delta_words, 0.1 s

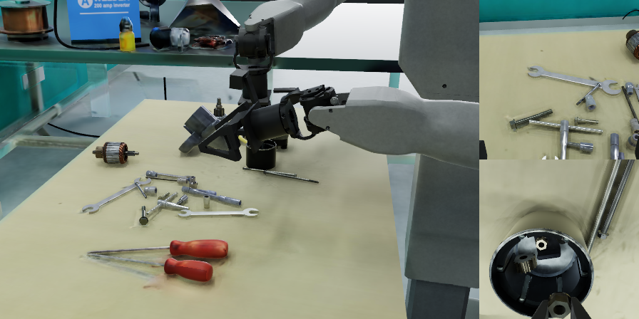R 40 452 1233, 6 100 -1, -13 0 -99, 14. L -48 369 987, -89 35 29, 30 -2 95, 89. Camera 536, 0 39 92, 100 0 0

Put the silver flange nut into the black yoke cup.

R right 5 down 3 away 5 tipaway 0 close 6
